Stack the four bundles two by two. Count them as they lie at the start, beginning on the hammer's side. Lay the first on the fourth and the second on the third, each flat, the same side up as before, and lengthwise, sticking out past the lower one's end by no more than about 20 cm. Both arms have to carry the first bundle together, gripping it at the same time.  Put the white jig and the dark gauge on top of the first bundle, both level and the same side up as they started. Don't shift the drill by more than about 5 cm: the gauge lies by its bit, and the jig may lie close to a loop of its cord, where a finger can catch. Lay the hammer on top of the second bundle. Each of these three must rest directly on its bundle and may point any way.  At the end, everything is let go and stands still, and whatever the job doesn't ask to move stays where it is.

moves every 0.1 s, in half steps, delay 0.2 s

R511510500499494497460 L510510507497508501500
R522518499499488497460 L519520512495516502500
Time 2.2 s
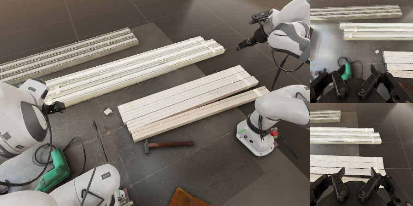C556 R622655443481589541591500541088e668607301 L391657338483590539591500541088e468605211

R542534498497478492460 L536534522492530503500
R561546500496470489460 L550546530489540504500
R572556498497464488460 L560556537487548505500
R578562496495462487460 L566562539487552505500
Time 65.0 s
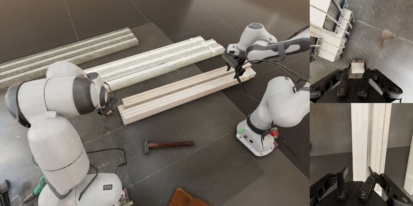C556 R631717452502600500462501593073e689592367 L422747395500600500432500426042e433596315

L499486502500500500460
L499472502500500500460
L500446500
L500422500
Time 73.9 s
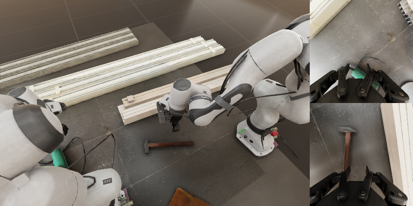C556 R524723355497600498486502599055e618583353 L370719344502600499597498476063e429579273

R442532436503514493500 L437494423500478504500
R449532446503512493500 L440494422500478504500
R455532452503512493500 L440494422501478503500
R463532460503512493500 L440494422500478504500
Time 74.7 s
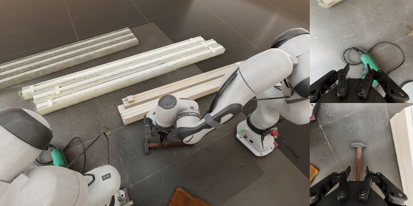C556 R509724338497600500490500599056e608589343 L351719321502600500600498503063e427579268

R506524501501508494500 L438500417498480504500
R506524501501508494500 L435500418497482503500
R504522500501506494500 L433500417497482501500
R502516501502504496500 L433500419497482501500
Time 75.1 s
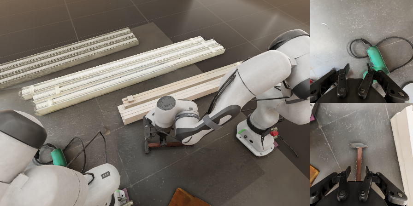C556 R509725338498600500491500600056e607589342 L343720309501600501599499516063e425580267

R500510500 L432502421497482501500
L433502419497480501500
L433502417497480501500
R500496500 L433502417497480501500
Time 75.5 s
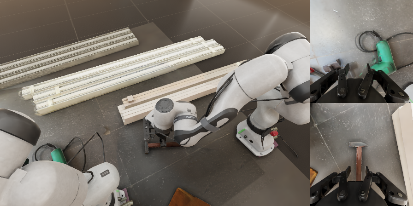C556 R510728338500600501494499600056e605591340 L335720297501600501596499528063e423580267

R500496500 L436502416497482501500
R503496499 L436502416497482501500
R503496499 L436504416497482501500
R503496499 L436504416498482499500
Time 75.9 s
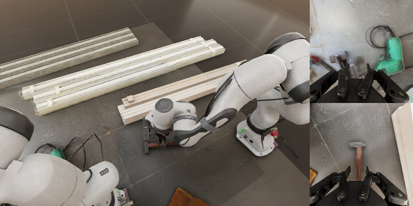C556 R509728338500600501494499600056e605591340 L327721285500600501592499540063e419581269

R503496499 L440504422496482498500
R503496499 L447502430496486498500
R503496499 L457502442497490497500
R503496499 L470500459497494497500
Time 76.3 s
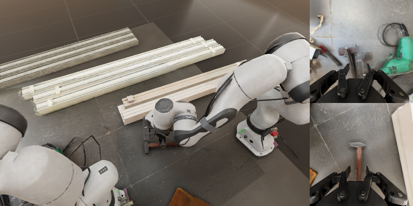C556 R509728338500600501494499600056e605591340 L319721273499600501586500551063e414583272

R503496499 L475500467498496495500
R503496499 L480500472500496496500
L481498474
L482498475500498496500
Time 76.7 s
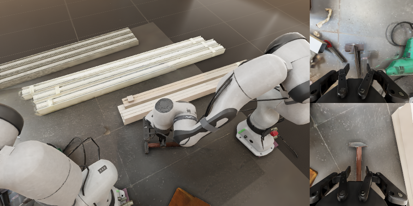C556 R509727338500600501494499600056e605591340 L315722266499600500583501556063e411584275

L483498478
L485498478500500496500
R504502502 L485498480500500496500
R504502502 L487498484
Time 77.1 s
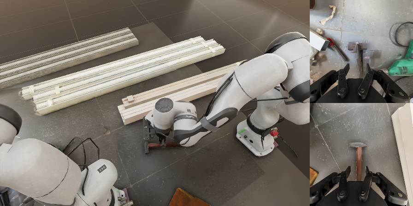C556 R509727338500600500494500600056e605591341 L313722263499600500581501558063e409585276

R504502502 L490498487
R504502502 L494498493
L495498496
L497496497
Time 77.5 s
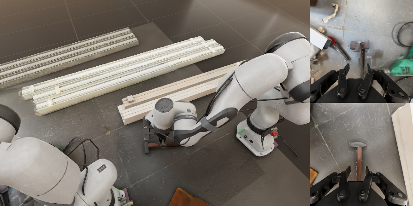C556 R509727338500600500494500600056e605591341 L312722261499600499580501559063e407586276

L497496497
L496496498
hold
hold
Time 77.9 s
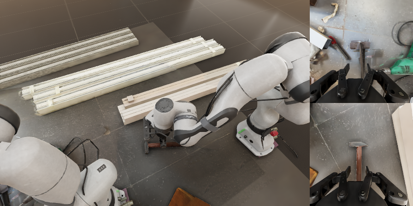C556 R510727338500600500494500600056e605591341 L311722260500600499581500559063e407586276

hold
hold
hold
hold
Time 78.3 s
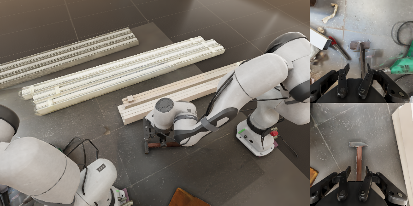C556 R510727338500600500494500600056e605591341 L311722261501600500582500558063e407586276

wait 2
R489508500 L503510503501498503492
R480516500 L508522508501500503492
R463532499500502500500 L513544514499500502493
R446546499 L518564519
R429564498 L519582517
